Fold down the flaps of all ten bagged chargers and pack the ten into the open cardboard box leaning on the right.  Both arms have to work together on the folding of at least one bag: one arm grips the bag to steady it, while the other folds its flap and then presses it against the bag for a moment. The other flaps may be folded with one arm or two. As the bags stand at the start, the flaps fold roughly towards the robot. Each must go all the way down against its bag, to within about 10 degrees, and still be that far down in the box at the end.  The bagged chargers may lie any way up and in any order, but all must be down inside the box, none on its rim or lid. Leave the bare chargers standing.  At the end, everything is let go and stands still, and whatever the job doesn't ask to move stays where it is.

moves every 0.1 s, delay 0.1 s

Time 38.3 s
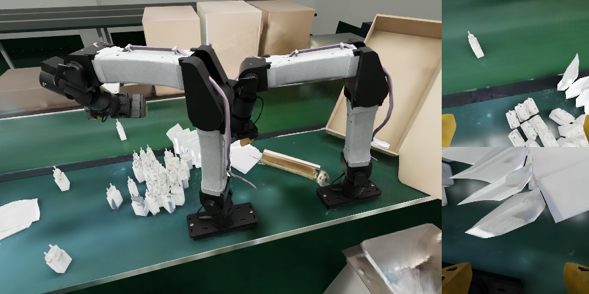C541 R509616385487597518591505541066 L427590396495566575600499508094

R492499502494531500493
R493500502493531500491
R493500502493531500493
R494501503493531499490
R494502503494532499493
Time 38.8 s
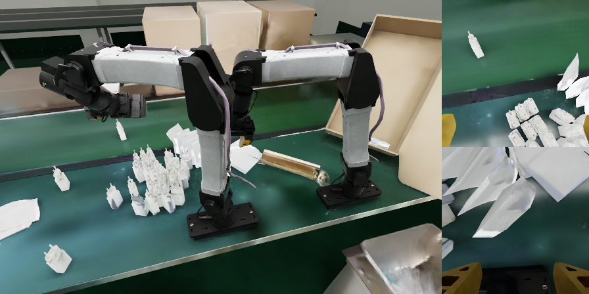C541 R508614384492599514599507508050 L427590396495566575600499508094

R493503503494532499491
R494504504494532499494
R494505505493532499493
R495506506493532499500
R495506506493532498500
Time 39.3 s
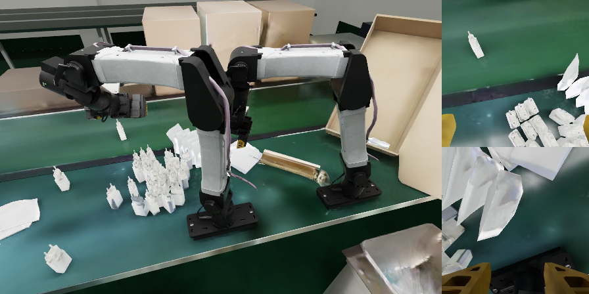C541 R508612382495600509596507474038 L427590396495566575600499508094

R495506505493532498500
R495507505495524498500
R495507505497516498500
R496507505499510498500
R496507506499507497500
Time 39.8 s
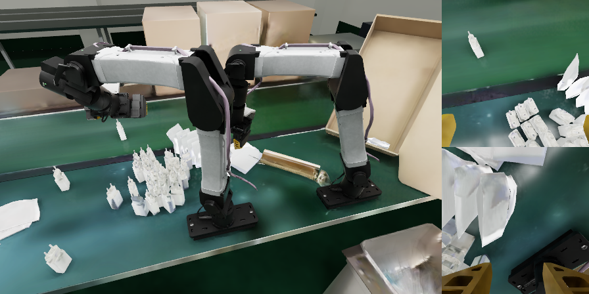C541 R507612382497600504586505450037 L427590396495566575600499508094

R496507507500505497500
R496507506500504497500
R497507506500503498500
R498503504
R499500503
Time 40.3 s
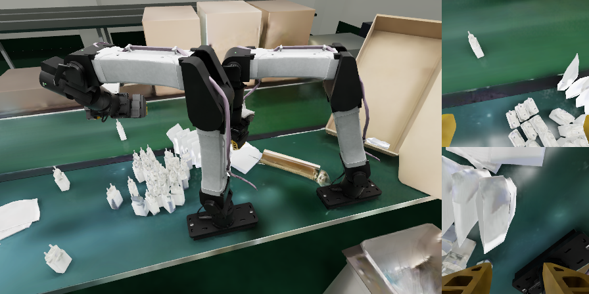C541 R506614383499600503584502446037 L427590396495566575600499508094

hold
hold
hold
R495506512503502504500
R489511523506504508500
R493517522506503505500
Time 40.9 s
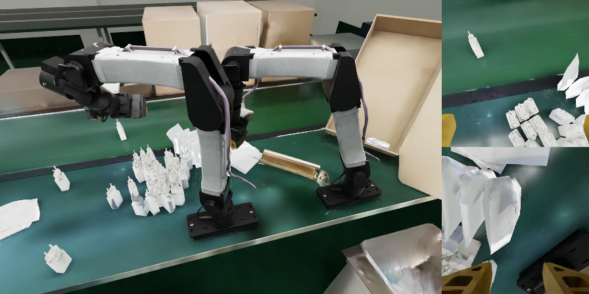C541 R504614385495600504583506444037 L427590396495566575600499508094

R502517514504501500500
R504515506503499499500
R505517502
R507519502
R507519501
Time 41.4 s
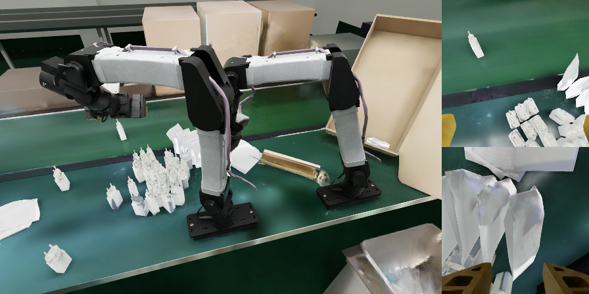C541 R502621389492599507581510442037 L427590396495566575600499508094

R507516501
R507515501
R509512500
R510511499
R512508497
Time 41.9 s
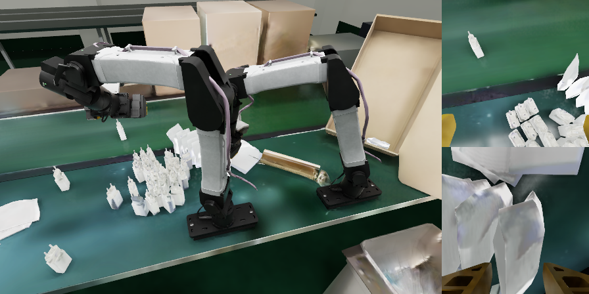C541 R502628389493600506581509442037 L427590396495566575600499508094

R512503496
R510498497
R507492499503499503500
R504490500503499503491
R505490500502499503491
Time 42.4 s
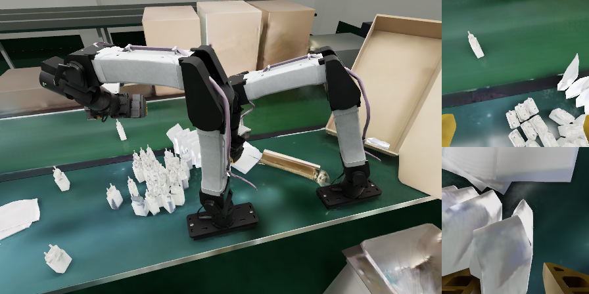C541 R504632389496600506581507442034 L427590396495566575600499508094

R505490500502499502490
R505489500502499502494
R503490500502499502491
R502491500502499502493
R502492501502499501490
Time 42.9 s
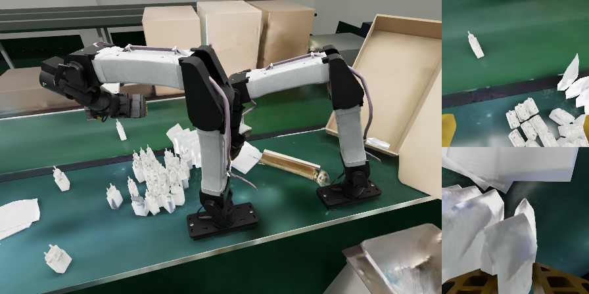C541 R505631389494600507581509442018 L427590396495566575600499508094

R502491500502499501493
R501491500502499502493
R500492500502499502495
R500492500
R500492500
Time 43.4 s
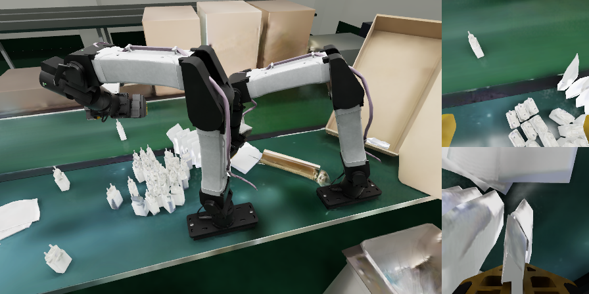C541 R505630389494600507581509442002 L427590396495566575600499508094

R500493500
R500494499
R500498499
R500502499
R501503498500500499515
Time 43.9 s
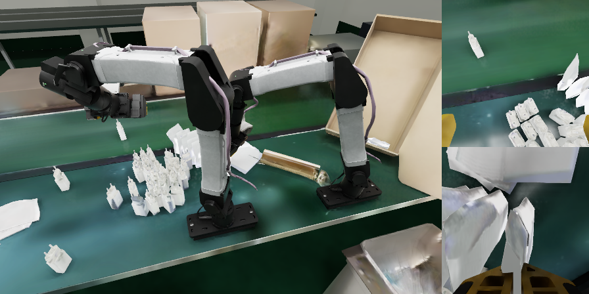C541 R505628389492599509581511442002 L427590396495566575600499508094

R502503498499500499515
R501503499499500499508
R501503499
R501503499
R501503499
R501494499
R502486498
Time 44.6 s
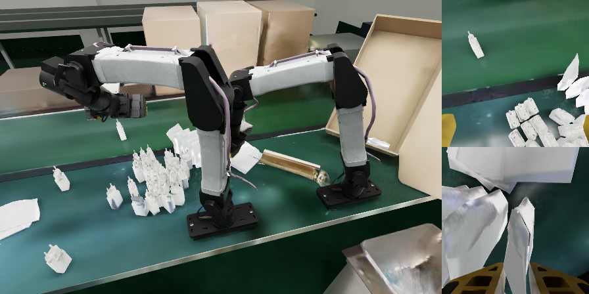C541 R505628389492599509581512442016 L427590396495566575600499508094

R498474500504500506500
R490463502508500515500
R487458506512500519493
R489461510513501518493
R489474510513501514487
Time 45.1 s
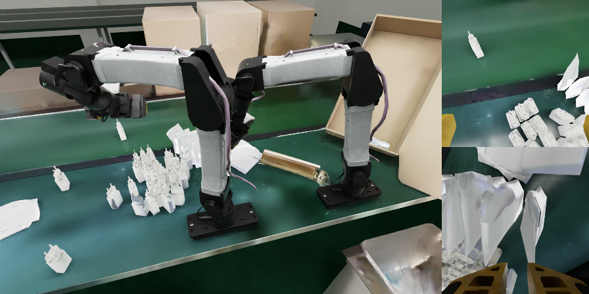C541 R503617389479596516579526445011 L427590396495566575600499508094

R488483509513501512491
R493493506509501506500
R499498504506501502500
R501501504503501500500
R501500502
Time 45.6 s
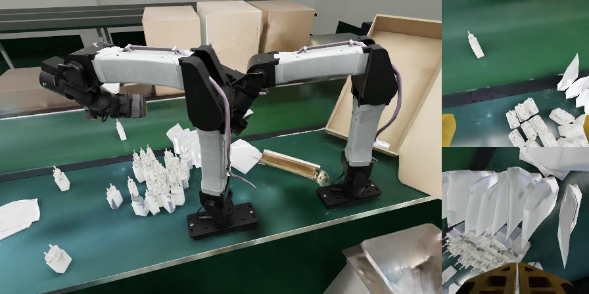C541 R499611391466590526574543448000 L427590396495566575600499508094

hold
hold
hold
hold
hold
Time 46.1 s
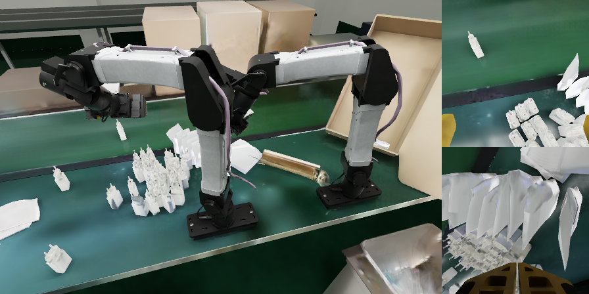C541 R499611392466590528574543448000 L427590396495566575600499508094

hold
R501511500
R503521501
R506528499
R508529498
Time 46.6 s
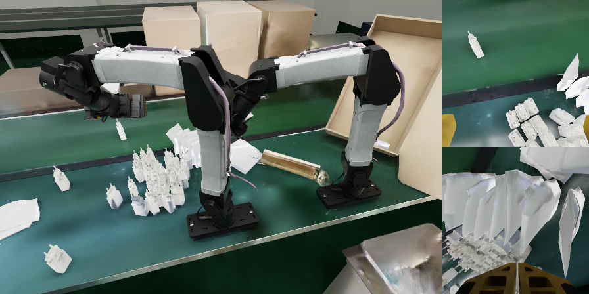C541 R500615392465589528573545448000 L427590396495566575600499508094

R506524498
R505519498
R503515498
R503513498
R504511498
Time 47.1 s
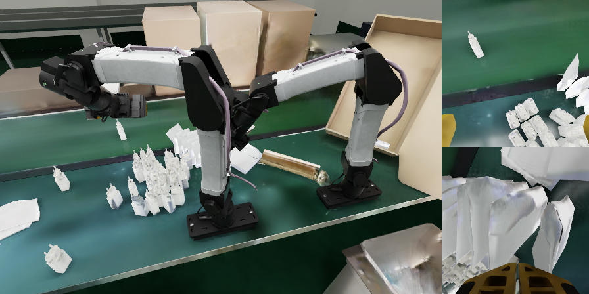C541 R502624391466590528574544449000 L427590396495566575600499508094

R505510497
R507509495
R508508494
R508508494
R507510495
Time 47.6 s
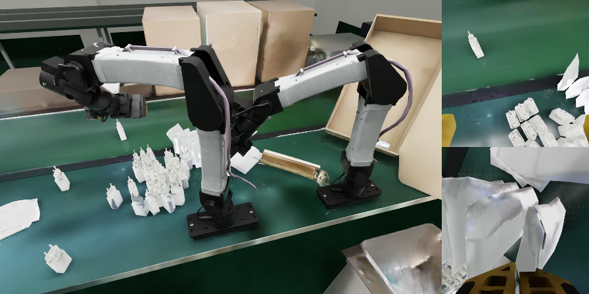C541 R504628389465589528574545449000 L427590396495566575600499508094

R504509497
R502507500
R500504501
R499503501
R499504502500501500526
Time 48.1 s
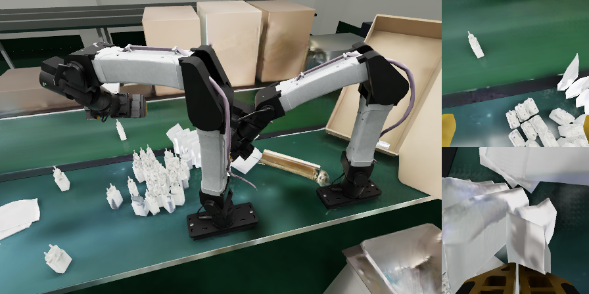C541 R505630388466590528574544449000 L427590396495566575600499508094

R498505502500501500526
R499509502500501499516
R500512502
R500512502
R502515501499501497500
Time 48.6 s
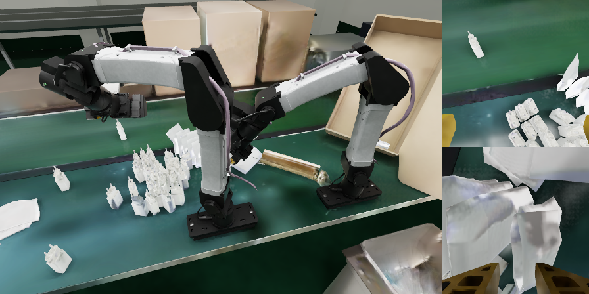C541 R504630389464589528573546450025 L427590396495566575600499508094

R503517501498501496500
R503516501498501495500
R504517500496501492492
R505519498494501489492
R501517499494501491500
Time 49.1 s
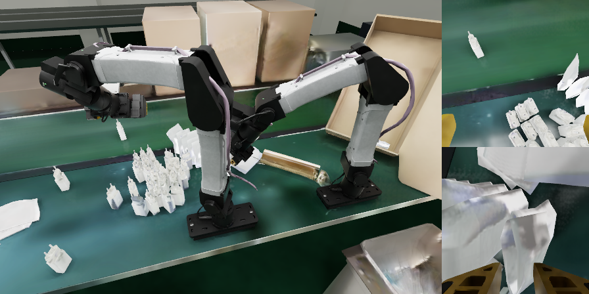C541 R506632388467590528575543449020 L427590396495566575600499508094

R495511499495501496500
R496510498495501497500
R496509498495501497500
R496509498495500497500
R495509498496500498500
